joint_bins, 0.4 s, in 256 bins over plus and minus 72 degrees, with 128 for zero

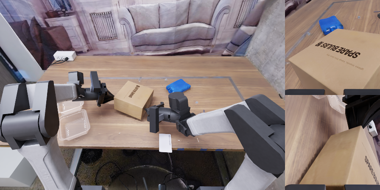R joints 27 100 40 35 -34 -71, 373 9 68, 41 84 -35, 62 2 78, 0. L joints 9 110 67 -12 67 63, 434 175 78, 37 -87 -32, -93 -32 -19, 0. Camera -62 24 622, 69 1 -72, 1 -100 -1

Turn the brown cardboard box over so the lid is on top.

124 122 148 100 124 181 0 129 130 149 107 128 92 0
